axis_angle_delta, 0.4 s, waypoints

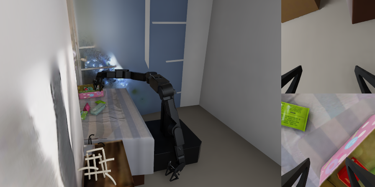R 688 -370 104, 28 27 -92, 76 -64 5, 66. L 156 455 -492, 79 20 -58, 0 -95 -32, 99. Base. Camera 717 1547 796, -25 -90 -37, -96 26 0

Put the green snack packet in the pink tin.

right position: -0.9 6.3 -1.6; rotation: -0.13 0.02 0.99 27.2; gripper: 6.6
left position: 0.0 0.0 0.0
base: 0.0 0.0 0.0
